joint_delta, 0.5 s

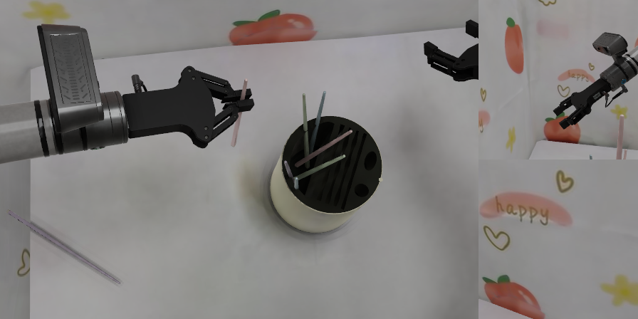R joints 12 115 -43 -114 -131 -92 147, 430 -326 260, 79 21 -58, 27 -96 1, 62. L joints -42 -90 -86 -69 62 -75 72, 376 -15 352, 2 -96 -27, -100 -3 1, 5. Camera 183 34 902, 22 -5 -97, -22 -98 0

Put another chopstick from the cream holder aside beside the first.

L382564610681637378708495
